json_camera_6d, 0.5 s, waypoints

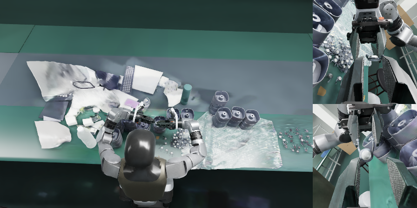R 9 112 1055, -100 2 2, 2 -21 98, 30. L -18 92 1043, 96 26 9, 2 28 -96, 20. Camera 1141, 2 -53 -85
{"right": {"position": [0.009, 0.112, 1.055], "rotation": [-0.021, -0.977, -0.211, 0.015, -0.211, 0.977], "gripper": 0.030}, "left": {"position": [-0.018, 0.092, 1.043], "rotation": [0.276, -0.924, -0.264, 0.016, 0.279, -0.960], "gripper": 0.020}}

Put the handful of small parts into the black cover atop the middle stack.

{"right": {"position": [0.030, 0.109, 1.065], "rotation": [-0.123, -0.928, -0.353, 0.130, -0.367, 0.921], "gripper": 0.030}, "left": {"position": [-0.010, 0.095, 1.076], "rotation": [0.283, -0.926, -0.250, 0.239, 0.321, -0.916], "gripper": 0.007}}
